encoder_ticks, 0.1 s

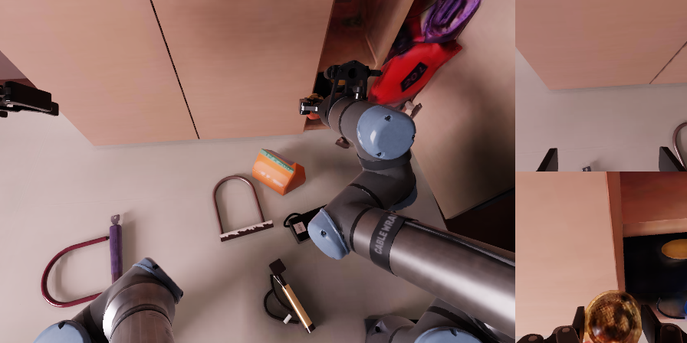R joints -47 -89 -133 0 67 29, 554 -147 239, 77 17 -61, 11 -99 -12, 53. L joints -44 -53 -111 -86 69 41, 373 384 408, 47 -2 -88, 1 -100 3, 88. Camera 72 -8 754, 48 2 -88, 1 -100 -1
1509,1041,530,2048,2805,2374,53,1543,1449,781,1068,2838,2510,88

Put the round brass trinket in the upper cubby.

1409,1044,580,2102,2800,2225,14,1543,1449,781,1068,2838,2510,88
